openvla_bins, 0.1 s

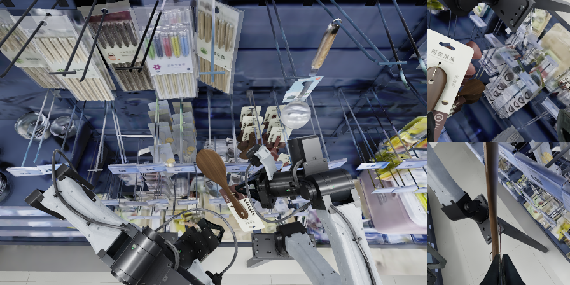R 69 116 620, -83 18 53, 44 -38 81, 2. L -13 245 598, 56 6 82, -58 74 34, 95. Camera 1707, -1 -49 -87

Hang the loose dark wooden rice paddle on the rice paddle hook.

123 133 131 120 130 124 0 128 128 128 128 128 128 247
